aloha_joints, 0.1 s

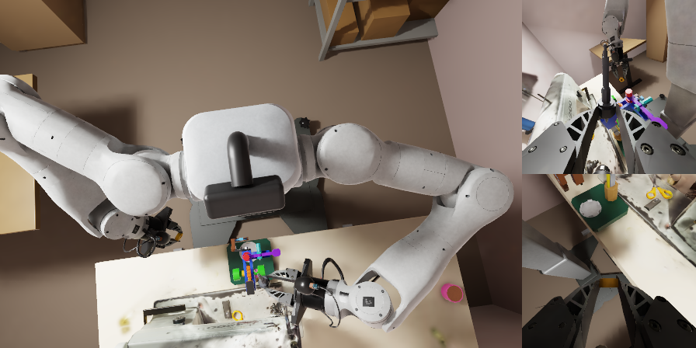R joints -26 38 -32 -142 25 12 22, 123 -248 69, 28 41 -87, 81 -59 -2, 28. L joints 16 -21 -4 -121 -43 -7 -53, 266 10 259, -21 -84 -50, -85 40 -34, 28. Camera 113 18 1047, -16 2 -99, 14 99 0
[0.283, -0.360, -0.073, -2.111, -0.744, -0.117, -0.932, 0.34, -0.458, 0.668, -0.558, -2.487, 0.435, 0.212, 0.389, 0.34]

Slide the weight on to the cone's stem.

[0.247, -0.374, -0.069, -2.055, -0.890, 0.129, -1.082, 0.00, -0.459, 0.668, -0.558, -2.488, 0.435, 0.212, 0.389, 0.00]
